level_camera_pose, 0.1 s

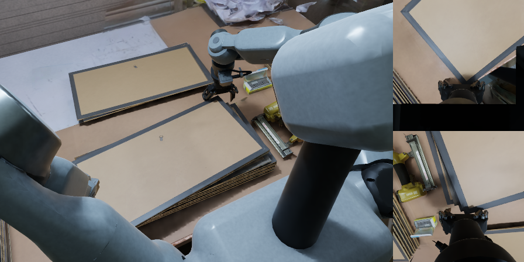R 93 856 836, 5 98 18, -97 8 -21, 89. L -260 856 282, 2 100 -2, 99 -2 -14, 89. Camera 911, 0 78 63, 100 0 0
R523714459505598518403508479089 L435714320502600498599498486089

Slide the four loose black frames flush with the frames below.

R525714459505598517402508480089 L433714324502600497599498485089
